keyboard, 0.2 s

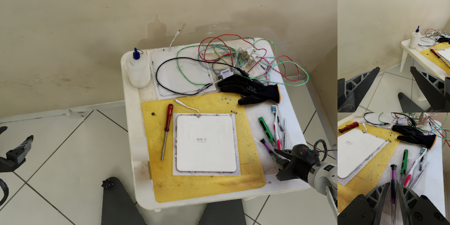R 345 818 214, -33 77 55, 86 1 50, 22. L -400 637 219, 23 58 78, 95 3 -31, 82. Camera 846, 0 92 40, 100 0 0

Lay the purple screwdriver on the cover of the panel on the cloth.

R> f7
